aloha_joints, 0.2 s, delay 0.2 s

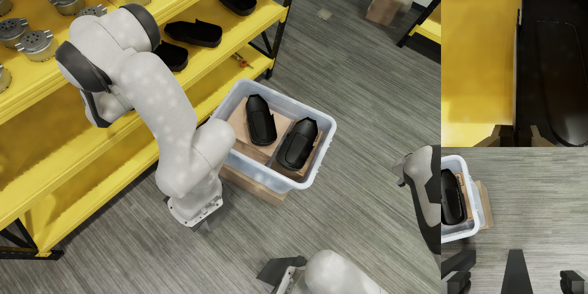R joints 1 -38 0 -158 0 120 46, 332 -246 730, 0 1 -100, -1 -100 -1, 78. L joints 91 28 0 -137 3 182 46, 1 791 473, 1 28 -96, 100 -6 -1, 4. Camera -146 26 1377, 31 29 -91, 68 -73 0
[1.587, 0.486, -0.008, -2.398, 0.050, 3.171, 0.808, 0.05, 0.013, -0.665, -0.005, -2.756, 0.009, 2.090, 0.796, 1.00]

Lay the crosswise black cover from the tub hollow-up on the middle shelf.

[1.595, 0.570, -0.019, -2.273, 0.035, 3.067, 0.797, 0.00, 0.013, -0.665, -0.005, -2.756, 0.009, 2.090, 0.796, 1.00]
